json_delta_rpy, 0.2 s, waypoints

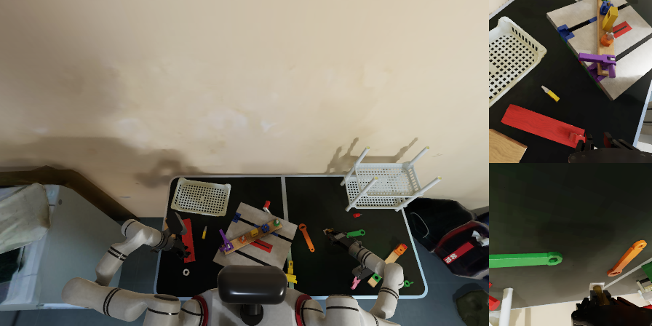R 341 -374 71, 66 44 -61, -43 89 18, 13. L 242 264 152, 1 -33 -94, -85 -51 17, 22. Camera -12 21 1329, 50 0 -87, 0 -100 0

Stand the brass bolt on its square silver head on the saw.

{"right": {"position": {"x": -4.2, "y": 17.4, "z": 10.9}, "rotation": {"roll": -4.9, "pitch": 1.3, "yaw": 8.5}, "grip": 0.00}, "left": {"position": {"x": -0.2, "y": 0.0, "z": 0.0}, "rotation": {"roll": 0.0, "pitch": 0.0, "yaw": -0.1}, "grip": 0.34}}
